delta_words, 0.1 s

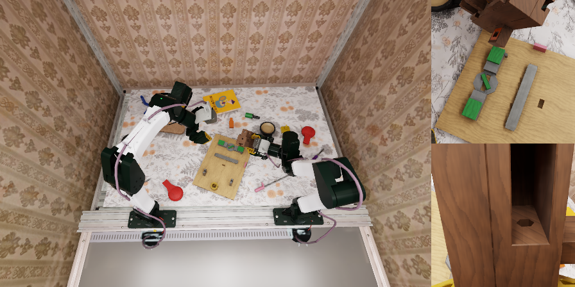R 134 833 468, -85 25 47, 29 -52 80, 40. L -45 716 466, 71 71 0, 1 0 -100, 80. Camera 958, -2 87 49, 100 3 0

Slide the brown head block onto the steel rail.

R left 30 up 29 away 1 tipaway 17 ccw 9 tipright 1 close 40 L right 0 open 1
